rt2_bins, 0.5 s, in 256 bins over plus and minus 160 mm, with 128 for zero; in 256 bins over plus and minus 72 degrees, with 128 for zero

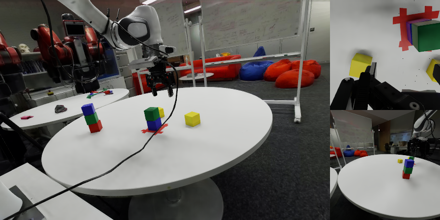R 589 -157 149, 3 1 -100, 12 99 1, 87. Camera 40 -568 319, 76 57 -32, 54 -82 -17

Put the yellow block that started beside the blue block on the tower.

0 156 71 89 128 128 114 0
